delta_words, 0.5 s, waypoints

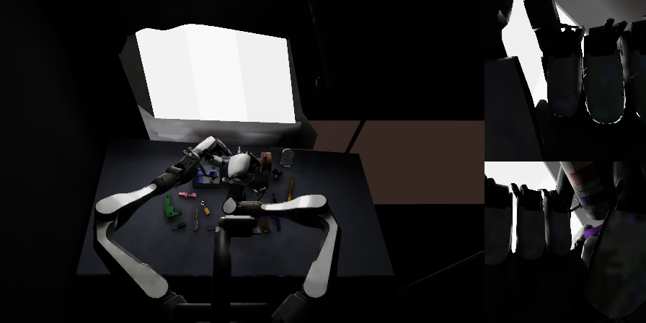R 51 997 656, 16 80 58, 0 59 -81, 42, tips 29 106 70, 31 39 76, 19 75 5, 35 73 -7, 50 72 -24. L -35 967 680, 100 0 1, -1 7 100, 14, tips 39 -97 65, 37 -56 67, 19 -76 8, 34 -73 -5, 46 -74 -24. Camera 1137, 1 82 57, 100 -2 0

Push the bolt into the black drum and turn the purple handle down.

R left 1 down 2 away 14 tipaway 0 close 15t500500500i500499500 L right 0 tipaway 0 close 14t500500500i500501500
